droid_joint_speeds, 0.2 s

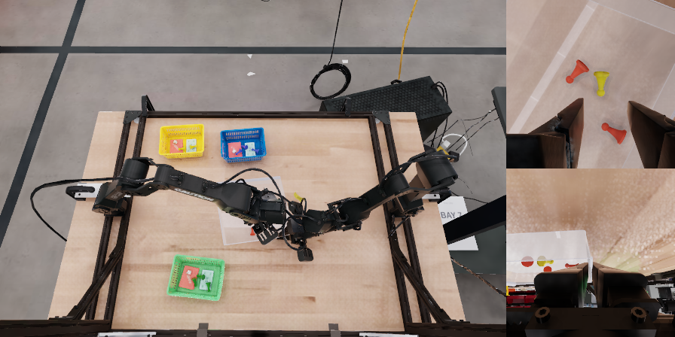R joints 16 102 31 31 5 8, -96 -73 32, -12 77 -63, -99 -13 2, 2. L joints -8 126 99 -50 -10 -39, -42 -9 62, 14 -23 -96, -85 -53 0, 28. Camera -315 5 1036, 41 1 -91, 1 -100 -1

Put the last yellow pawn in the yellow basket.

[0.00, 0.00, 0.00, 0.00, 0.00, 0.00, 1.00, -0.04, -0.06, -0.25, 0.30, -0.10, 0.02, 0.73]
